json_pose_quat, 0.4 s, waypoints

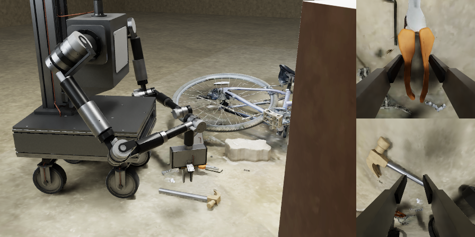R 410 -192 130, -3 10 -99, -94 -35 -1, 26. L 439 120 50, 19 -7 -98, -26 -96 2, 43. Camera 535 -1711 970, -10 93 -34, 99 11 0
{"right": {"position": [0.410, -0.192, 0.130], "rotation": [0.033, -0.819, 0.571, 0.042], "gripper": 0.026}, "left": {"position": [0.439, 0.120, 0.050], "rotation": [0.024, 0.986, -0.132, 0.097], "gripper": 0.043}}

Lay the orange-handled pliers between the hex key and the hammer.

{"right": {"position": [0.410, -0.195, 0.129], "rotation": [0.031, -0.817, 0.574, 0.043], "gripper": 0.027}, "left": {"position": [0.469, 0.080, 0.024], "rotation": [0.042, 0.966, -0.237, 0.098], "gripper": 0.000}}
